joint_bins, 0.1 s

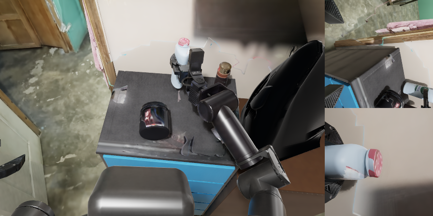R joints -52 -20 41 -81 -53 26 -23, 751 -55 178, 94 27 -23, 26 -96 -8, 56. L joints 26 24 75 -151 8 72 -87, 266 439 195, 76 -32 -57, -39 -92 1, 103. Camera 0 -48 867, 57 5 -82, 10 -100 0

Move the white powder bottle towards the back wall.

128 128 128 128 128 128 128 39 128 128 128 128 128 128 128 255
